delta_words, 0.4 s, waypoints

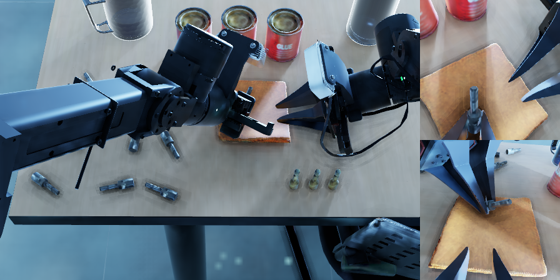R 109 684 464, -92 40 -2, -2 -1 100, 21. L 40 676 461, 47 76 46, 80 -14 -58, 12. Camera 698, 0 86 52, 100 0 0

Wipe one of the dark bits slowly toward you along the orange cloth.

R right 2 down 5 near 1 tipnear 1 tipright 1 close 1 L left 3 down 4 near 34 tipnear 4 tipleft 2 close 12
